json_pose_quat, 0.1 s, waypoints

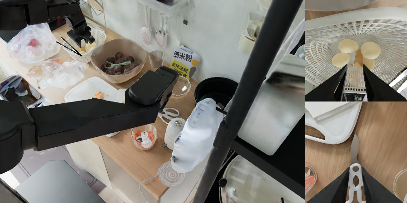R 536 -170 30, -9 23 -97, 96 29 -2, 30. L 577 365 72, 9 9 -99, -100 1 -9, 39. Camera 13 -628 940, 47 42 -78, 67 -74 0
{"right": {"position": [0.536, -0.170, 0.030], "rotation": [0.104, -0.594, -0.795, -0.065], "gripper": 0.030}, "left": {"position": [0.577, 0.365, 0.072], "rotation": [0.063, -0.705, 0.706, 0.002], "gripper": 0.039}}

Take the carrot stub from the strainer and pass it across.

{"right": {"position": [0.526, -0.151, 0.080], "rotation": [0.095, -0.631, -0.764, -0.094], "gripper": 0.012}, "left": {"position": [0.574, 0.365, 0.074], "rotation": [0.059, -0.705, 0.706, 0.009], "gripper": 0.046}}
